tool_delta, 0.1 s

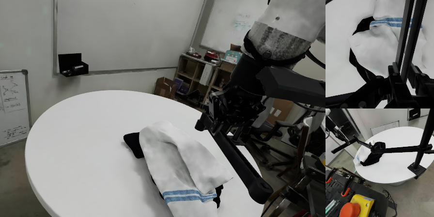R 176 167 332, -3 99 15, -97 1 -23, 19. Camera 408, 11 41 91, 96 -27 0

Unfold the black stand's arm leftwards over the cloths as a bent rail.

R518509496498500495481
